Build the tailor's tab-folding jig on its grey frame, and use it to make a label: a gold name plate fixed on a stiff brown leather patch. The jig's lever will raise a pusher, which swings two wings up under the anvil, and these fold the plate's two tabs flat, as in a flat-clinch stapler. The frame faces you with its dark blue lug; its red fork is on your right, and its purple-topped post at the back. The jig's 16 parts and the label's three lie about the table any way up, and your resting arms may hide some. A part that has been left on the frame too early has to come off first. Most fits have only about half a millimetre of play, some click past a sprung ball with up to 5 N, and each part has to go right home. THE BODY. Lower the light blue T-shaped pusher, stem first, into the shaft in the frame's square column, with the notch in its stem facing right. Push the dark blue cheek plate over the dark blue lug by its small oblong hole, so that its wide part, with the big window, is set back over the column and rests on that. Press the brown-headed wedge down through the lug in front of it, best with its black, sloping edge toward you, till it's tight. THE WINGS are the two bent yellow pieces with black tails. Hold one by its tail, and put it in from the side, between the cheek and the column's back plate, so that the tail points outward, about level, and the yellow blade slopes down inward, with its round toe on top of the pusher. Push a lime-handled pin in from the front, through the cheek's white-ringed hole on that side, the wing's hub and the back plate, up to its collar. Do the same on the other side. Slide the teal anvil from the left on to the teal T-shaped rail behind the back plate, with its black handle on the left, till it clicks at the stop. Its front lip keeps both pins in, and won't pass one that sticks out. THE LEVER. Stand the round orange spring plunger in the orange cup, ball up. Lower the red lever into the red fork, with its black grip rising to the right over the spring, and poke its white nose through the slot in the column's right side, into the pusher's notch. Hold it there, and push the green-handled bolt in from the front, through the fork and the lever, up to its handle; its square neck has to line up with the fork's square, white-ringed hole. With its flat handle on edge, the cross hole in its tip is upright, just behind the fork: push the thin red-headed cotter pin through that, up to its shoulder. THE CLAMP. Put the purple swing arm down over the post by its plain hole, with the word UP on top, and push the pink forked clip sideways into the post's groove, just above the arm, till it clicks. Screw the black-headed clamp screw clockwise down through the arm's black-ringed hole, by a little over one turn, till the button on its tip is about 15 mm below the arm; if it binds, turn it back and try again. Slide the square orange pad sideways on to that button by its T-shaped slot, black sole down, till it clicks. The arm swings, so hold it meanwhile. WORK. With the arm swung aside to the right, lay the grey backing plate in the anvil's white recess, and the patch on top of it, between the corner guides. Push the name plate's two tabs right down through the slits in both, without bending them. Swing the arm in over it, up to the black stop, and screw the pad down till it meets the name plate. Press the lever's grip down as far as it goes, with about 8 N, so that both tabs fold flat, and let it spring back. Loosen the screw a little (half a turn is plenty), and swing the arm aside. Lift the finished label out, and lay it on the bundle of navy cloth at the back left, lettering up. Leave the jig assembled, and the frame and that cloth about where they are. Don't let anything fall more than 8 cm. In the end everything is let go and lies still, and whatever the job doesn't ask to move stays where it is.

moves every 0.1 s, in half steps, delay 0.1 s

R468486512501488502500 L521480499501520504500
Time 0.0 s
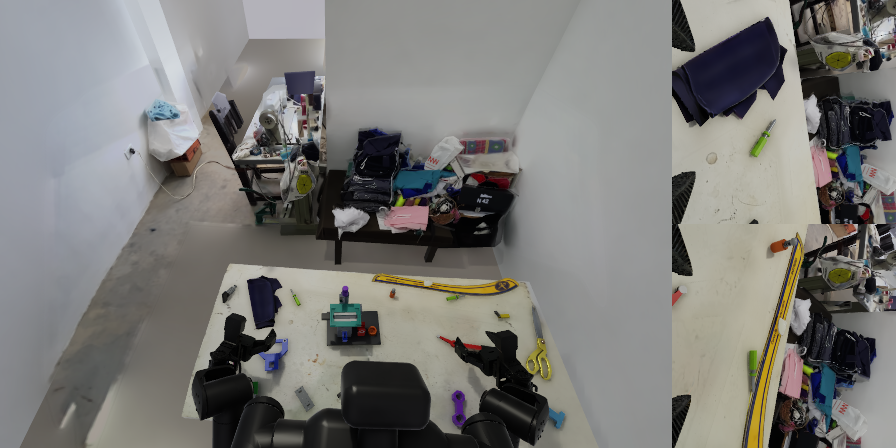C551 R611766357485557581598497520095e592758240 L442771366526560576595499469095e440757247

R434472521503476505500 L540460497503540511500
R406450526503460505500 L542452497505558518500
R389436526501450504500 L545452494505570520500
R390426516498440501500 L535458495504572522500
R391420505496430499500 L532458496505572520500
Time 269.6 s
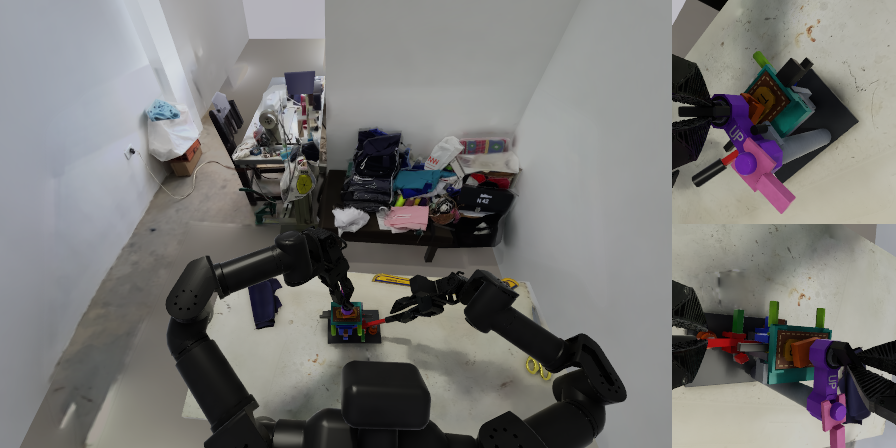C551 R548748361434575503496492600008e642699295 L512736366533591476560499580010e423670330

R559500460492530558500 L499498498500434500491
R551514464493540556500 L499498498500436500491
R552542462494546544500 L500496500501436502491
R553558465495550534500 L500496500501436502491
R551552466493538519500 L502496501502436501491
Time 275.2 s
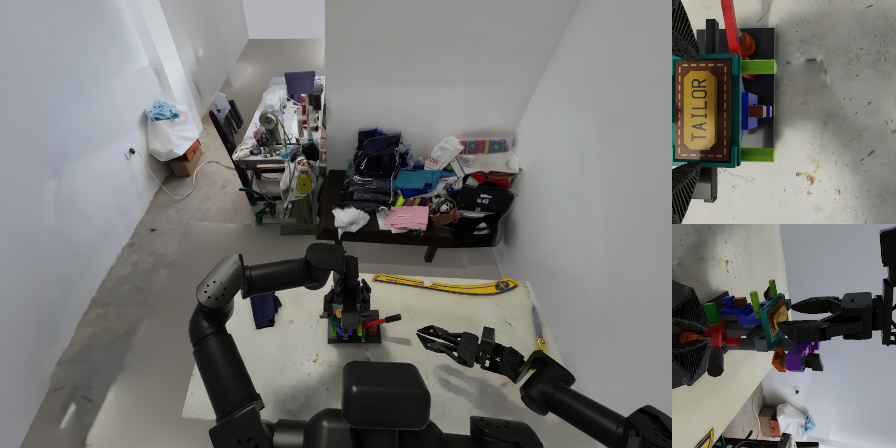C551 R566752349414528543545500589008e652685259 L512758367500600500400500498081e434677337

L501500498500502500476
L501502498500502500487
L501502498500500500487
L501500498500500500487
hold
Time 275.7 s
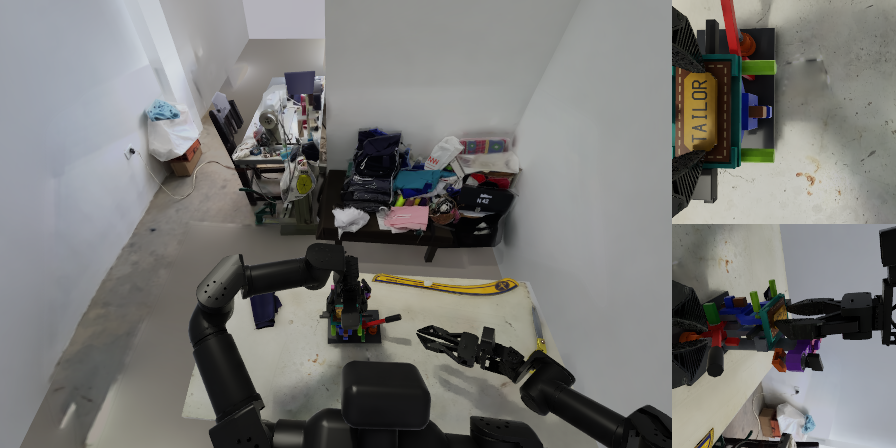C551 R566752349414528543545500589008e652685259 L512758367500600500400500498067e434677337

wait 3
L501488498
L501474498
L500462500
L502458501
L490454483501486498490
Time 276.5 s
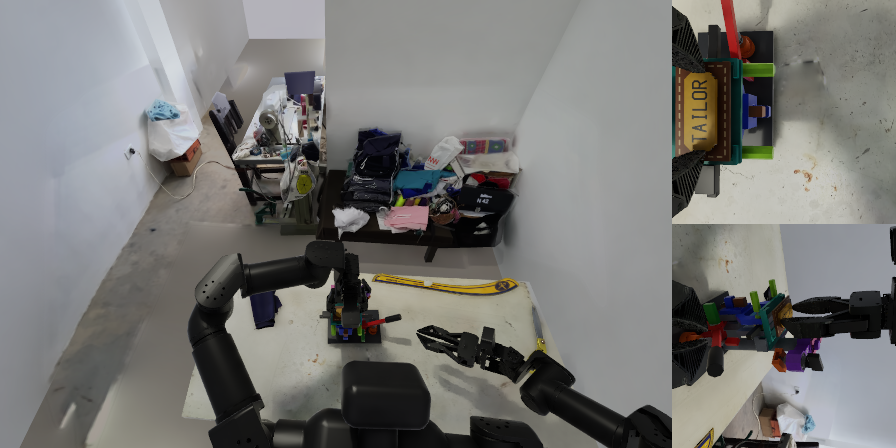C551 R566752349414528543545500589008e652685259 L512753367500600499400500498067e432675336

L479450461500470494490
L438458452497450489490
L403470453495432486490
L381498482495426488490e379540405
L374520505494426490490e399556406
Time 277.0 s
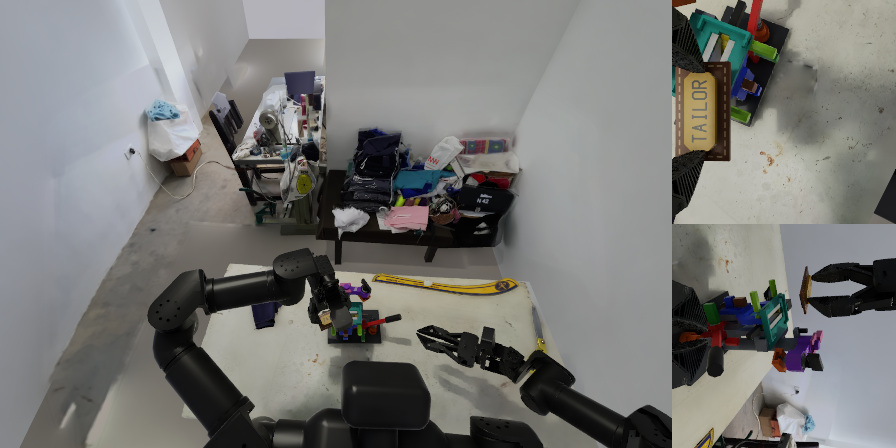C551 R566752349414528543545500589008e652685259 L496745358508600498411507456067e414674323

L378538531494428492490
L387544550497432495490
L393552566496434499490
L397558573496438501490
L404560579497440503490
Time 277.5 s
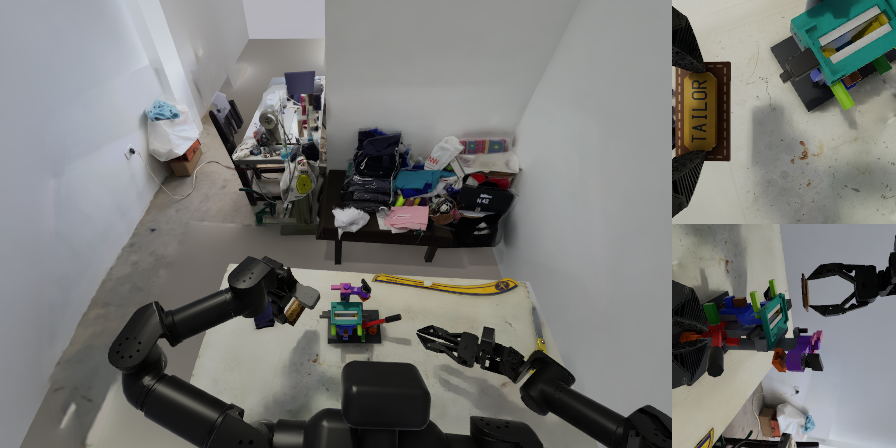C551 R566752349414528543545500589008e652685259 L467756370513599502455508411067e399684308

L405562582495442505490
L411564582494446507490e522530535
L409568581494446509490e530534543
L421568563492450508490
L422562551492454508490
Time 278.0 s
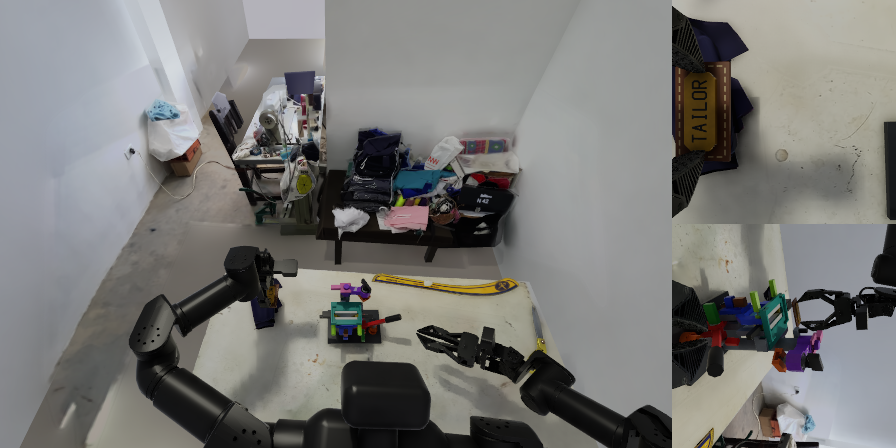C551 R566752349414528543545500589008e652685259 L443772390506600503504503400067e403689314

L450552532495470505490
L473546515497482503490
L493524504498492501490
L499506502
hold
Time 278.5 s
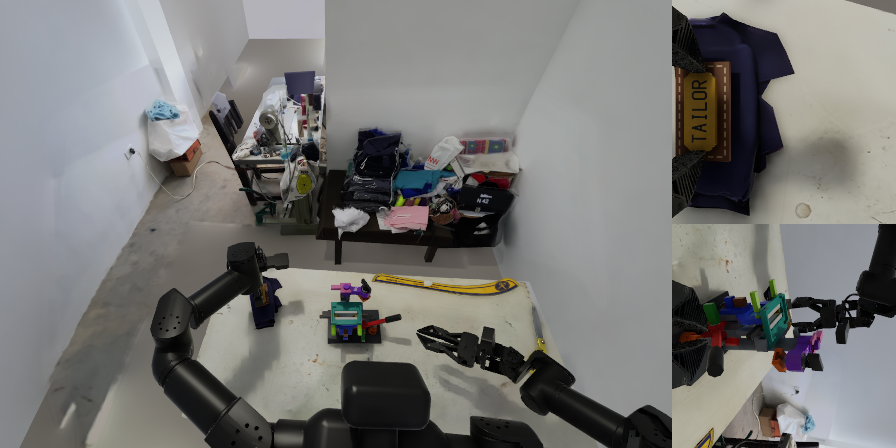C551 R566752349414528543545500589008e652685259 L433783396501600500523500403067e409693320

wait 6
L500504500
L500510500
L500510500
L500510500
L499512502
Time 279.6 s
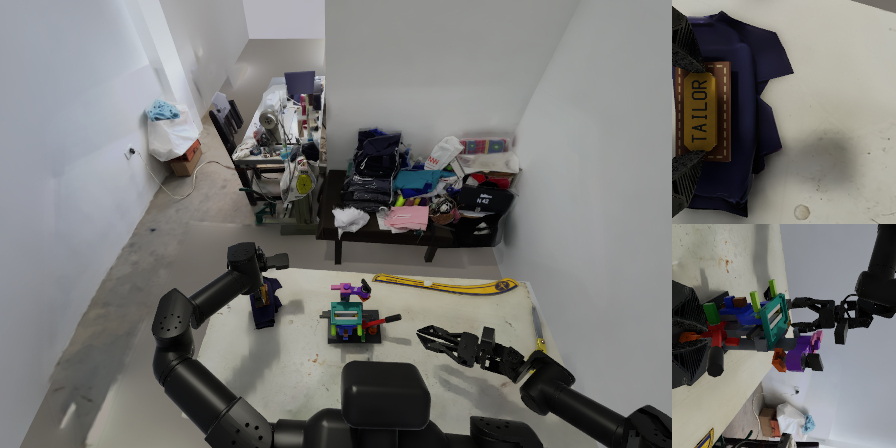C551 R566752349414528543545500589008e652685259 L433784396501600500524499403067e409694321

L499512502
L500512500
L500512500
L500510500
L500500500
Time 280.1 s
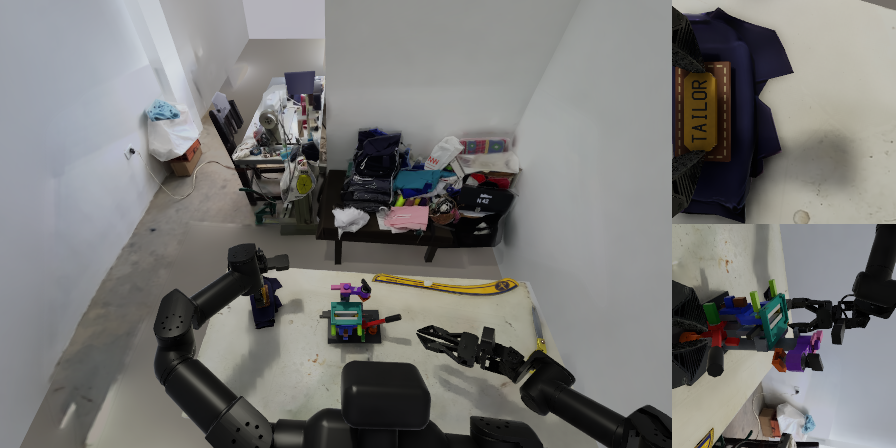C551 R566752349414528543545500589008e652685259 L433786396502600500524500403067e409695321

L500500500
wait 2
L500500500500500500519
L500500500500500500519
L500500500500500500516
L500500500500500500508
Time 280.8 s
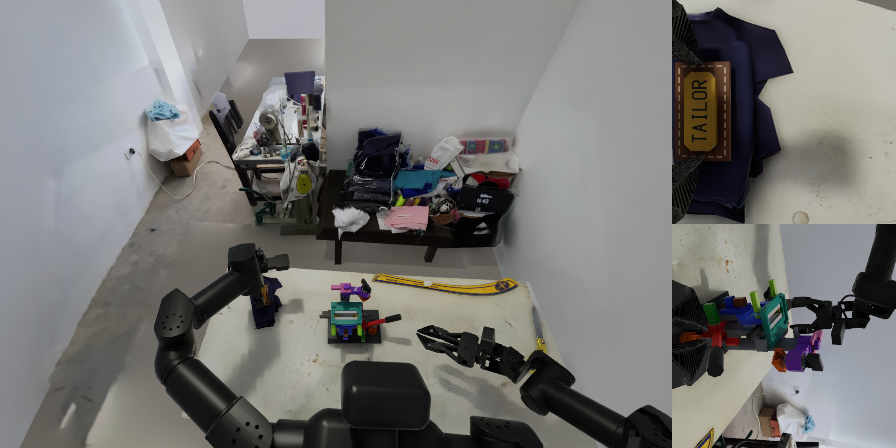C551 R566752349414528543545500589008e652685259 L433786396502600500524500403081e409695321

L500486500
L500472500
L498450501
L495434503
L496424505
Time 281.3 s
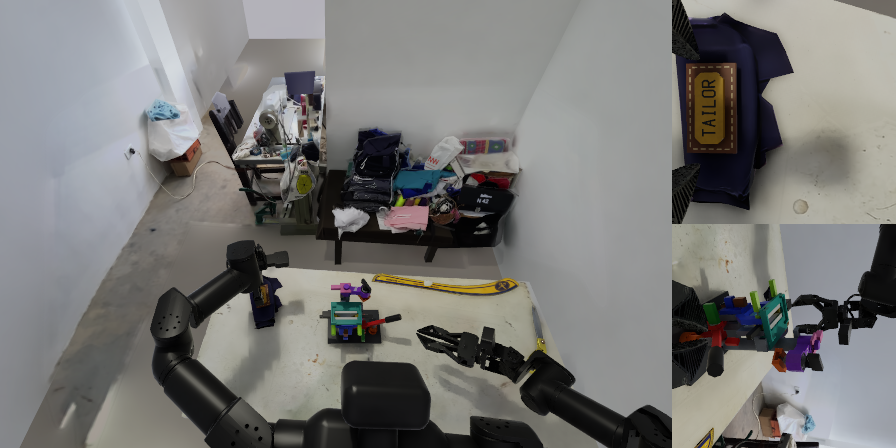C551 R566752349414528543545500589008e652685259 L434779396502600499524499403086e409692321

L497424503
L497438503
L497450503
L496474501
L498490501e497506497
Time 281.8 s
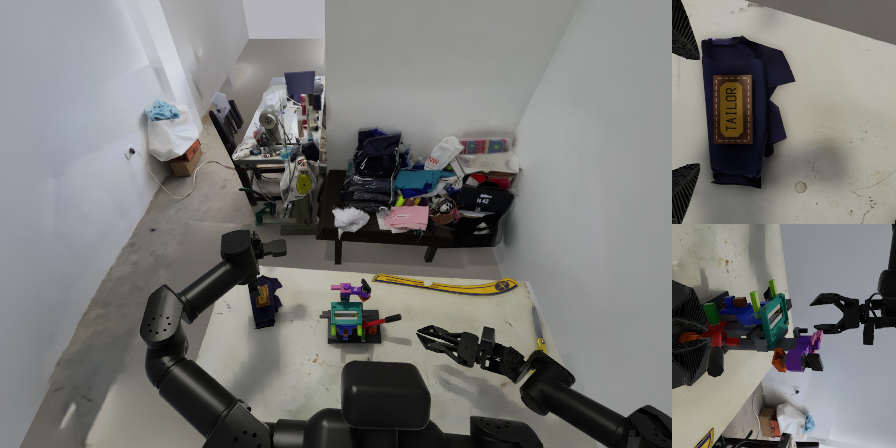C551 R566752349414528543545500589008e652685259 L433764396502600500524499403086e407687319

hold
hold
hold
hold
hold
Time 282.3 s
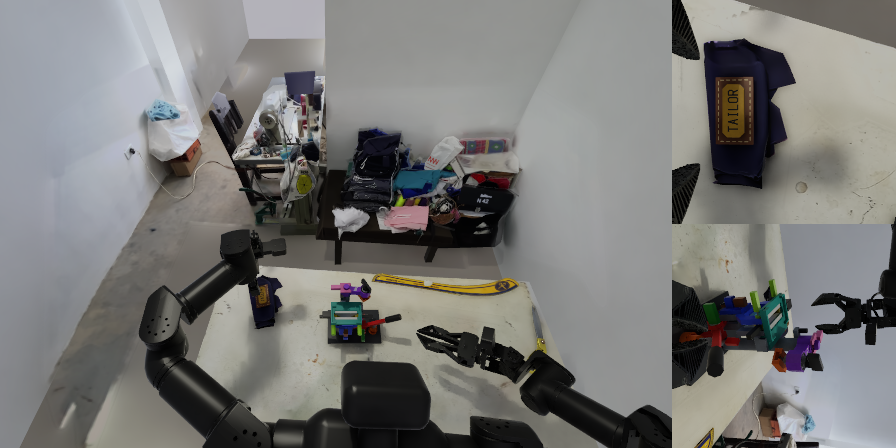C551 R566752349414528543545500589008e652685259 L433764396502600500524500403086e407687319

hold
hold
hold
hold
hold
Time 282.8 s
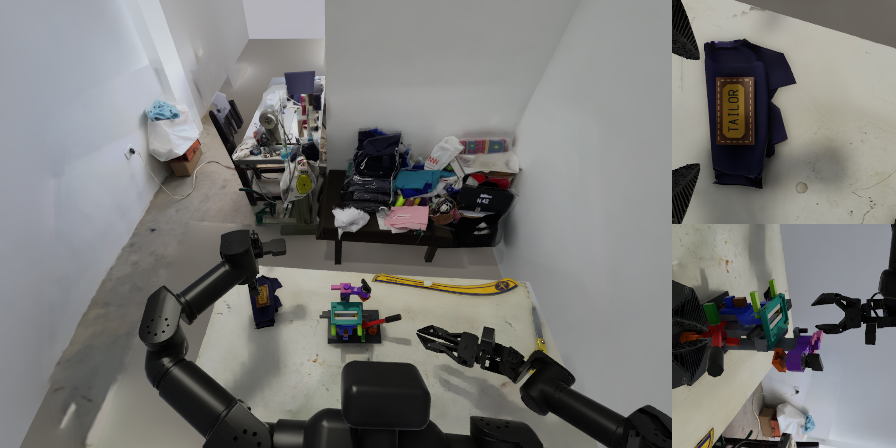C551 R566752349414528543545500589008e652685259 L433764396502600500524500403086e407687319

hold
hold
hold
hold
hold
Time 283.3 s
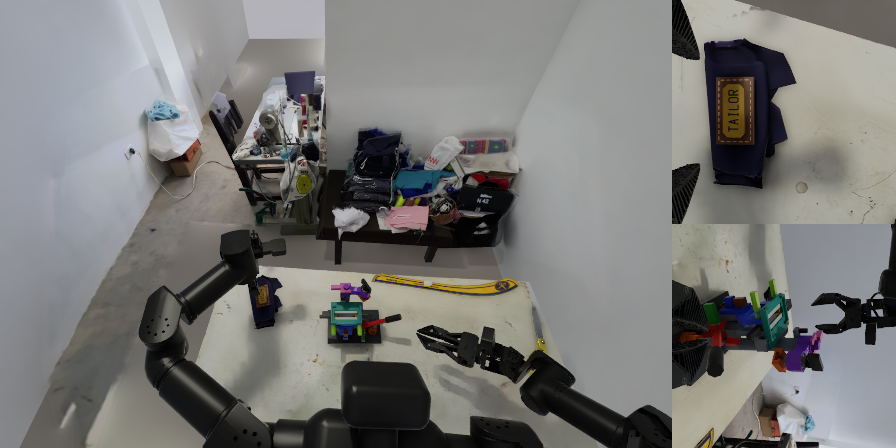C551 R566752349414528543545500589008e652685259 L433764396502600500524500403086e407687319

done
